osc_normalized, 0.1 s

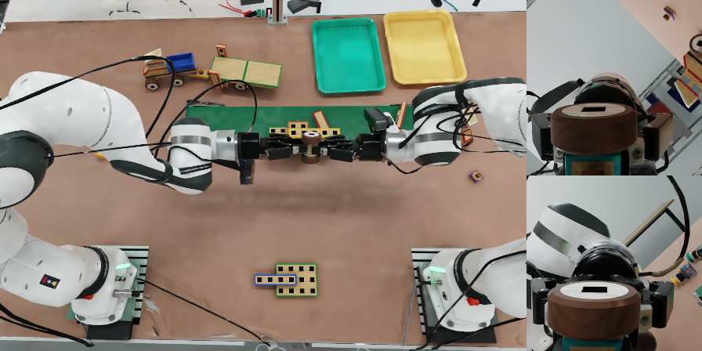R 312 -102 246, 0 100 0, 71 0 -70, 31. L 317 -67 252, 0 -100 1, 71 -1 -71, 44. Camera -22 4 1024, 31 4 -95, 1 -100 -4

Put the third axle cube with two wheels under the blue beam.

[0.000, 0.000, 0.000, 0.000, 0.000, 0.000, 1.00, 0.000, 0.000, 0.000, 0.000, 0.000, 0.000, 0.03]
